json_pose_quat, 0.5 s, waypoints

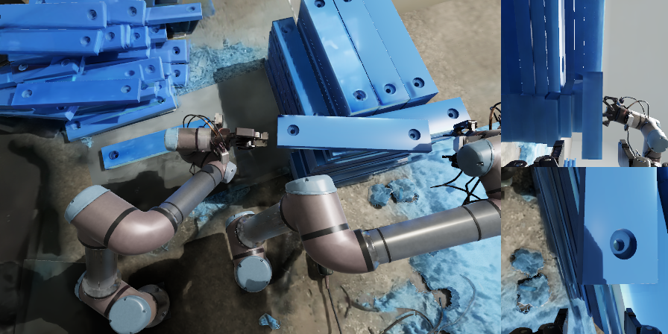R 188 -897 393, 33 -5 -94, 89 -30 33, 59. L 389 -370 353, -31 -95 0, 0 0 100, 56. Camera 58 -217 1265, 27 -8 -96, -30 -95 0
{"right": {"position": [0.188, -0.897, 0.393], "rotation": [0.120, 0.798, 0.578, 0.119], "gripper": 0.059}, "left": {"position": [0.389, -0.370, 0.353], "rotation": [0.699, 0.698, -0.110, -0.111], "gripper": 0.056}}

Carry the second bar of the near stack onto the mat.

{"right": {"position": [0.160, -0.846, 0.403], "rotation": [0.314, 0.661, 0.585, 0.350], "gripper": 0.058}}
